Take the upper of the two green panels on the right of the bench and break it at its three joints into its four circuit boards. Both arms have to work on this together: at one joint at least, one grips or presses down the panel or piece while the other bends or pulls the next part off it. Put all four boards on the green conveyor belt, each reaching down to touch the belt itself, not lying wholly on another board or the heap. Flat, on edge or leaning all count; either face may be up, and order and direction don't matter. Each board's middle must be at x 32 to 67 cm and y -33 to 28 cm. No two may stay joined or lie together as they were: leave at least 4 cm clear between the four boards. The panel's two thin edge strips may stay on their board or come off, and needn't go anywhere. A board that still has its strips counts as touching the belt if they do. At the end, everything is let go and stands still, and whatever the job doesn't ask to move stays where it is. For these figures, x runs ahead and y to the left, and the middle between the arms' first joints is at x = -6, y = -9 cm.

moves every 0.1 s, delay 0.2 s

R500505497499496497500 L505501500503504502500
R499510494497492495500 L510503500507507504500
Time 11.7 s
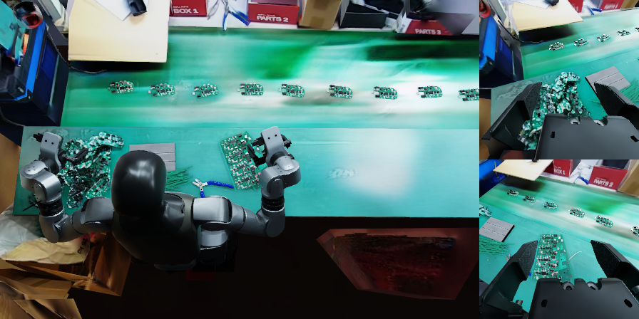C573 R514799355468554578593500538082e520795296 L377802358527566570594495467082e376797294

R498516489496487492493 L516503501511512508494
R498518487495484490493 L519502502514514510494
R498520486495481489491e505488479 L521502502516516512493e514510482
R498520486495481488495e507485479 L522503502516517512500e514507481
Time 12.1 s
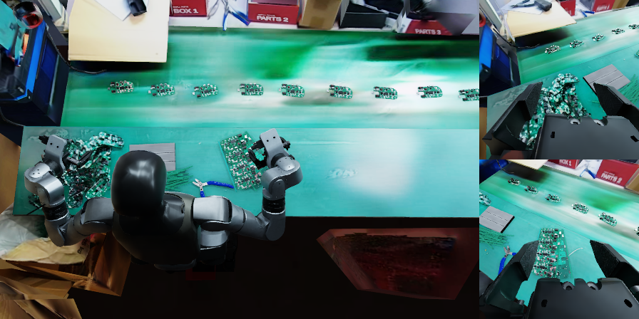C573 R514803352465560572589497546078e520794293 L380804358531561573591501459079e379800291

R496519487496480489493 L526501502517519511493
R496518488497481489495 L526501503517518510495
R498519487496481489493 L525502502516518510494
R499520486495481488495e507482489 L524503502516517511500
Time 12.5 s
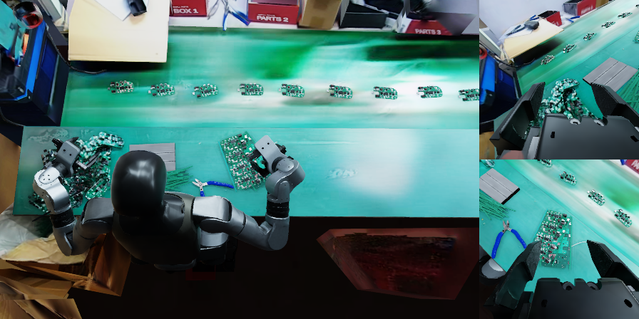C573 R514811347459570559575490565069e521790286 L387806359537552577581521446070e384803286

R500521486495481487493e508479490 L524504501516517511494
R498520486495481489495 L525505500516517510495
R497519488496481490493 L525504500516518510493
R499520487496481489495 L525504500516518510500
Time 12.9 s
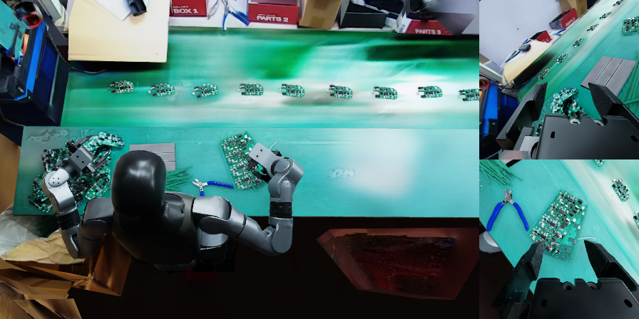C573 R515818341458580543557486581060e523785283 L395806360547543577566541437063e389806284

R501521487495482488494e506483500 L525504500516518510494
R501521488495482488500e507481503 L526504499516517510500e501502505
R501513493497488492500 L518502499511512507500e499500503
R500512497498490494500 L517501499510511506495
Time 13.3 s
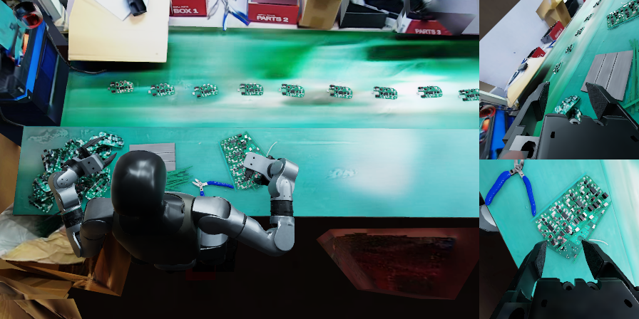C573 R515825336461588528535486593052e525782283 L402809360557536574547559435055e391808285

R503512498497490493500 L516501500510510505500
R504512499497489493500 L517500500511511505500
R503508498498493495500 L513499500507508503500
R502506499499495496500e503493505 L511499500506507502500
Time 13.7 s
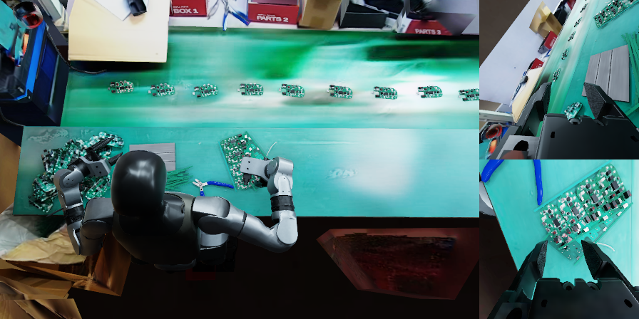C573 R515829335464591519521488597051e526779285 L408810360563533570534570437050e391808286

R502504501499496497500e503492505 L510499500506506502500
R502503501499496497500 L510499500506506502500
R501503501 L510498500506506502500
R501503501500497498500 L510498500506506502500
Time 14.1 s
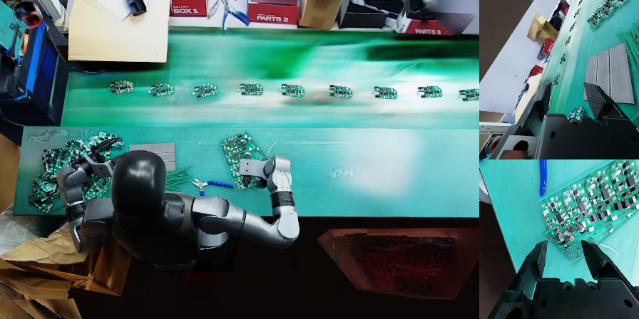C573 R517832335469594514513489599051e527777287 L411810360567531567526575439050e391809288

R502503502500497498500 L510498500506506502500
R502502501500497498500 L508498500505505501500
R502500501 L506497500504503500500
R502499502 L504497500502502499500
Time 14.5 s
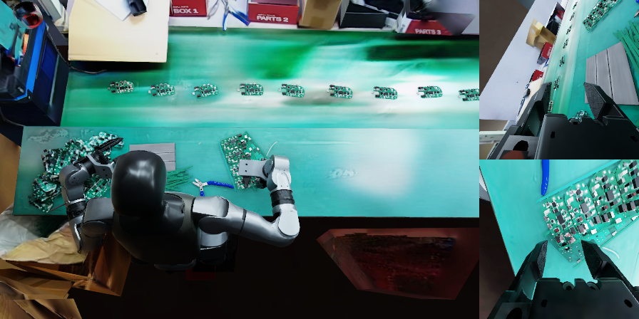C573 R516833335469594512510490599051e528777288 L413811360570530565520579442050e391809290

R502498502 L504496500
R502498502 L503496500
R501499502 L503495500
R501499501 L503496500
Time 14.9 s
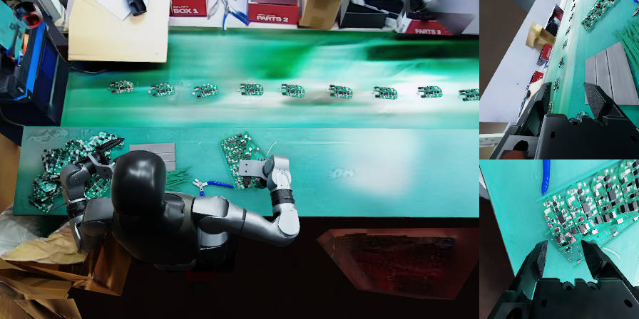C573 R516833335469594512509491599051e528777288 L414811360570530565519580443050e391809290

L502496499
L501498500
hold
hold
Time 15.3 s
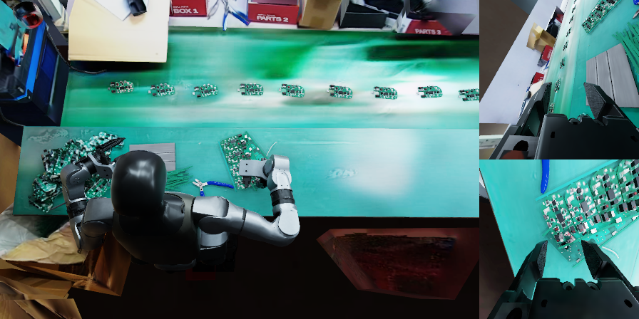C573 R517833335469594512509490599051e528777288 L414810360571529564519580443050e391809290

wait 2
R500504501
R500508501
R501511501
R501511499
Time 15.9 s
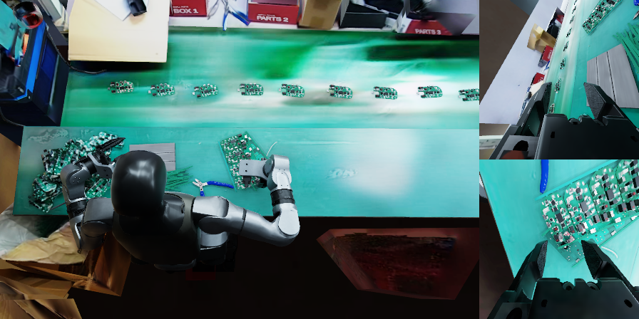C573 R517833335470594513509489599051e528777289 L414810360571528564519580443050e391809290

R501509499
R500508499
R500508500
R500508500
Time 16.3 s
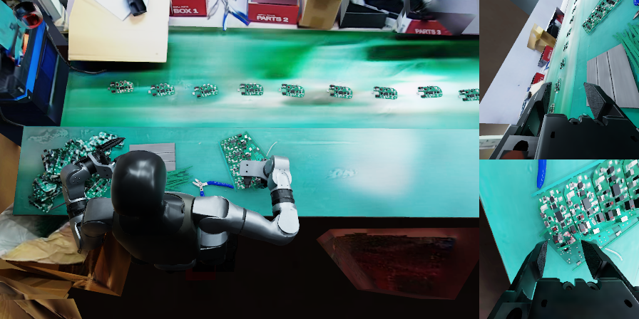C573 R517836336470595512509490599051e527778289 L414810360571528564519580443050e391809290

R500507500
R499504499
R499503499
R499503499
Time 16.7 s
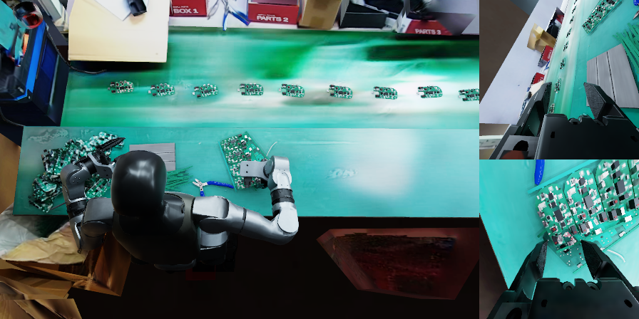C573 R518838336470595512508490599051e527779290 L414810360571528564519580443050e391809290

R499503499
R499503499
R499503499
R499503499
R499503499
R499504499
R499506499
R499506499
R499505499
R499505499500502501460
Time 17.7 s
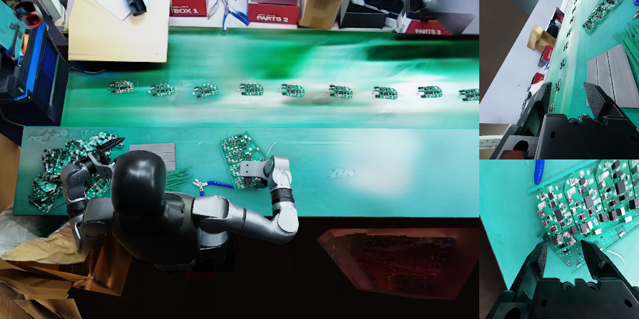C573 R518838336470595512507490599050e527779290 L414810360571528564519580443050e391809290

R498505499500502501460
R499505495498501501462
R499505494498501501464
R499505494498501501464
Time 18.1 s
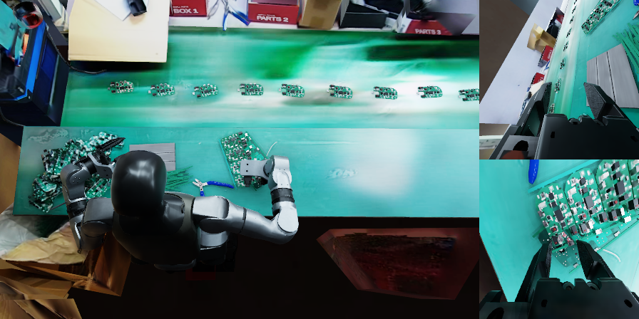C573 R518838338470594515508487599037e527780290 L414810360571528564519580443050e391809290

R499505495498501501464
R498501495 L505501500503503502494
R499497494 L509502500506506504494
R494491495497502502490 L514505500510510507493
R491487497497502502490 L517507499511512509500
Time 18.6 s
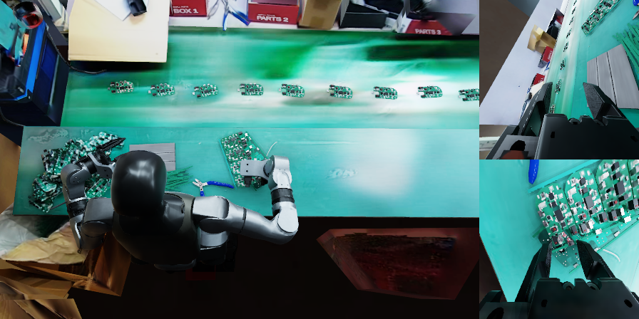C573 R518838337470594515508487599037e527779290 L415810360572528563517581445046e391809291

R477484503498503506490 L519508498512514509494
R468484505498504509490 L520508498513515509500
R460486506497505511490 L519508498512514509494
R457489504496505512490 L518508498512513509500
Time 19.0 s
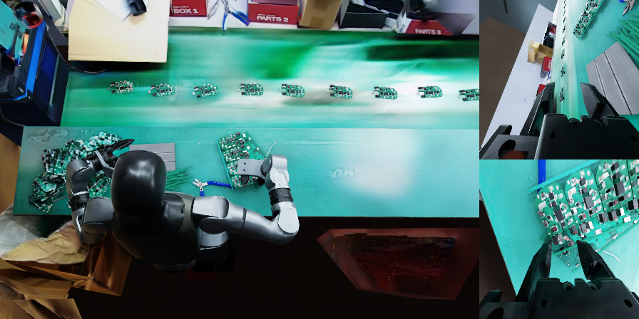C573 R514834336468594512510490599037e527778290 L421811360579526556502590456038e392810296

R466494501496504509490 L513507498508510507500
R465497500495504509490 L513507497508510506500
R462497501495504510490 L513508497509511507500
R466498500496504509490 L511507497508509506500
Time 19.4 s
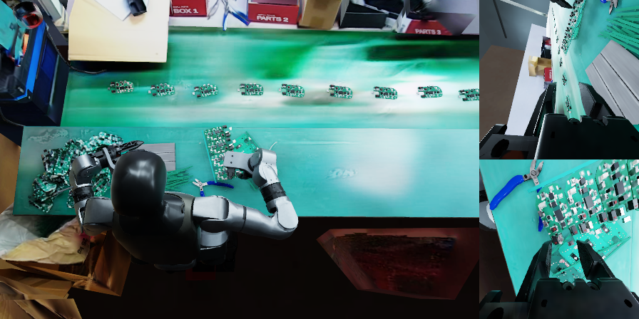C573 R501830339458590513516493598037e527781294 L427812360584526547488594469033e392810301

R466500499495504509490 L511508496508509506500
R463501501495504510490 L511508495509510506500
R466500502496503509490 L510506497508509505500
R466502500495503508490 L508506497507508505500
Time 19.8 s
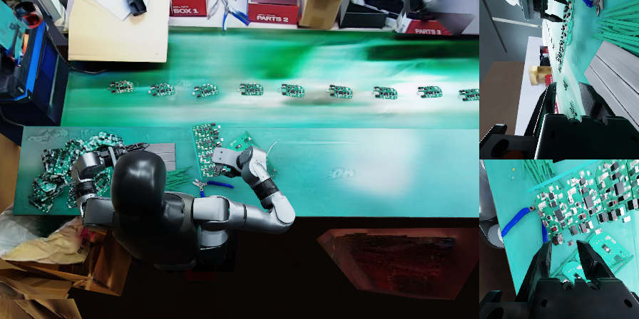C573 R489829341449585513521498598037e525786299 L431814359587528540478596481033e393810305

R462501501496504509490 L507505497507507504500e498498506
R466501500496503508490 L506504498506506503500e497498504
R470501499496502507490 L503504499503503503500
R474501500497502506490 L503501499
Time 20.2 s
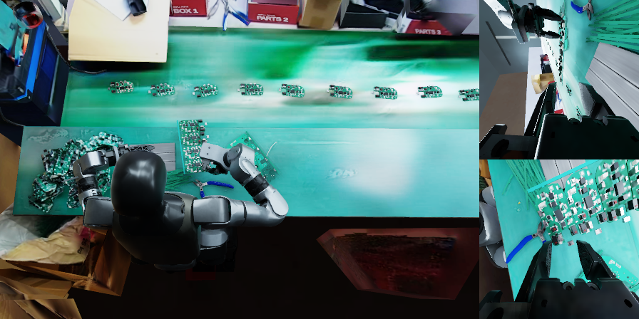C573 R477829343441580513526504596037e522792304 L434816357589529535472596492033e394810308

R473500500497501506490
R477500499497501505490
R484499499498500503490
R486500499499500503490
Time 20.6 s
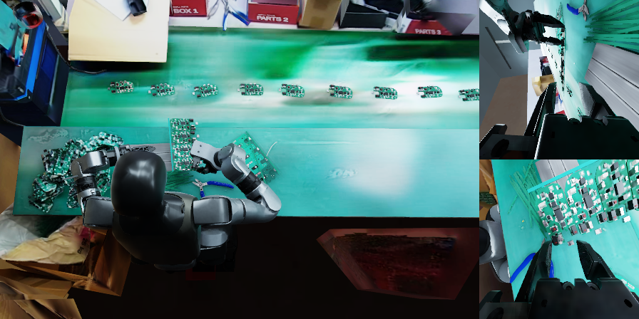C573 R468829344436576513529508595037e517796308 L435816357590529533471595495033e393810308

R487499499499499503490 Le492496498
R486499499499499504490 Le490496497
R488499499
R488499499 L502499501
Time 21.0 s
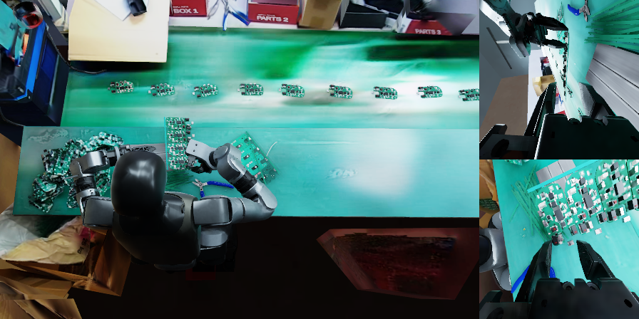C573 R464829344434574514531510595037e515798310 L435816357590529533470595495033e393809308

R489499499499499502490
R489499499
R490499499499499503490 Le489494498
R492499498 Le490495498
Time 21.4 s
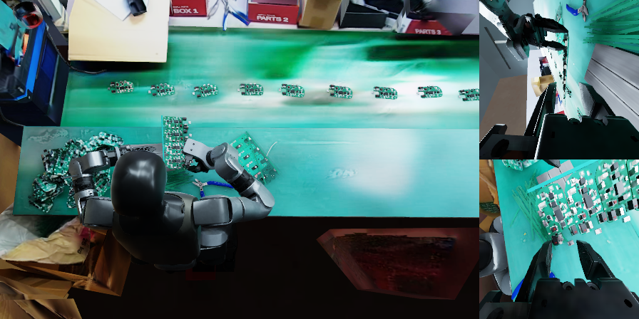C573 R462829345433573514532511594037e513799311 L435817357590530533470595495033e391809308

R494499498
R495498498
R495498498
R495498498
